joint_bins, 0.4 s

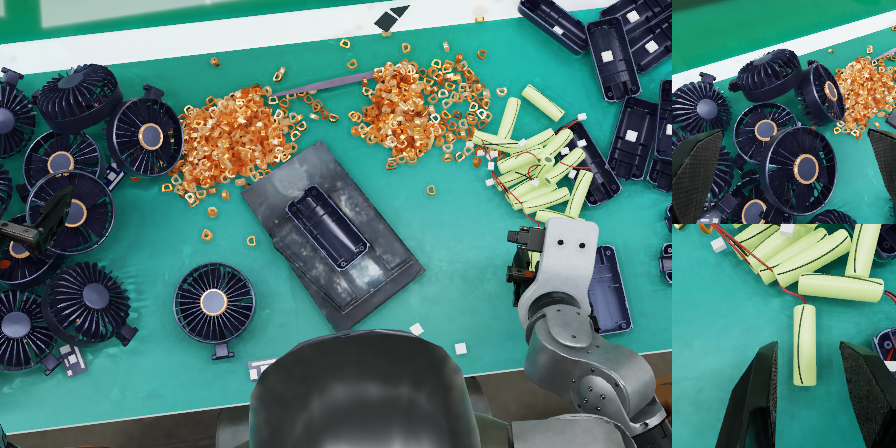R joints 22 -34 -1 -43 67 44 -49, 190 -217 32, 63 -18 -76, -27 -96 0, 34. L joints -15 57 33 -21 -19 75 -58, 295 271 180, 72 -34 -61, -40 -92 4, 82. Camera 69 15 905, 20 -3 -98, -12 -99 0

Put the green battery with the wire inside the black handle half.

128 125 137 136 120 117 134 105 128 128 128 128 128 128 128 255
